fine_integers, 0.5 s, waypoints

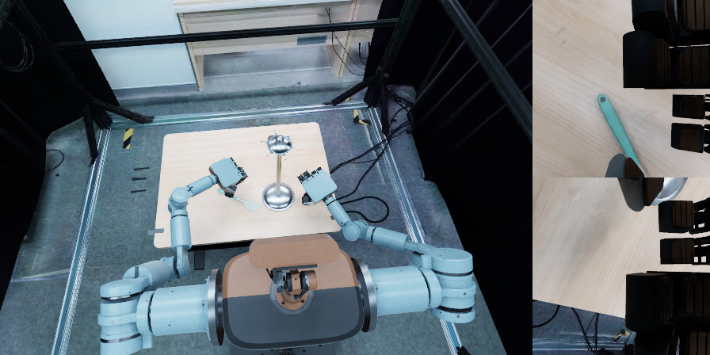R 487 -153 88, 22 -8 -97, -98 -3 -22, 14, tips -73 -81 101, -70 -101 105, -49 -116 107, -14 -82 62, 5 -92 53. L 529 166 88, 2 36 -93, 84 -52 -18, 41, tips -73 77 106, -77 127 112, -55 140 112, -12 82 61, 8 91 52. Camera -108 49 1238, 50 -3 -87, -8 -100 -2
48690,-15260,8818,-21685,21124,-3226,1438,-7257,-8058,10083,-6955,-10081,10505,-4918,-11622,10651,-1417,-8167,6182,546,-9202,5312,52899,16571,8803,-24735,-13340,-2814,4138,-7338,7661,10584,-7694,12694,11247,-5458,13981,11190,-1207,8232,6099,834,9129,5212

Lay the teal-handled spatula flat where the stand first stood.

done
